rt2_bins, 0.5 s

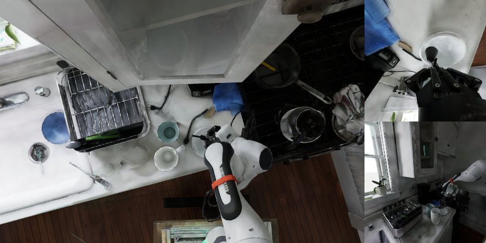R 491 -4 74, 29 45 -85, -93 34 -14, 7. Camera 499 82 1164, 7 -1 -100, -18 -98 -1

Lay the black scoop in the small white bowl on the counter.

0 122 128 128 132 127 130 254
